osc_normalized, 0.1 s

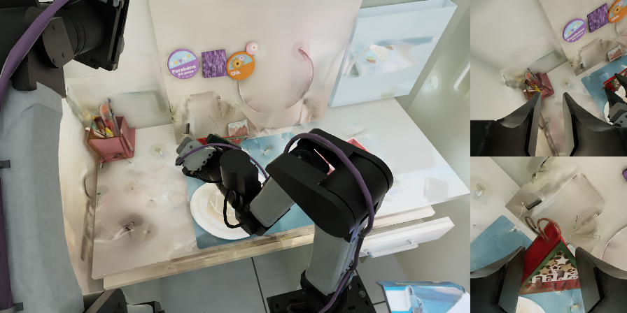R 384 -10 112, 94 33 -7, 30 -70 65, 58. L 347 123 441, 88 -31 -37, -43 -84 -33, 26. Camera -114 32 702, 60 -13 -79, -22 -98 -1

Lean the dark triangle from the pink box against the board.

[0.024, 0.005, -0.001, 0.058, 0.019, -0.032, -0.10, -0.041, 0.039, 0.058, -0.002, -0.067, 0.043, 0.40]
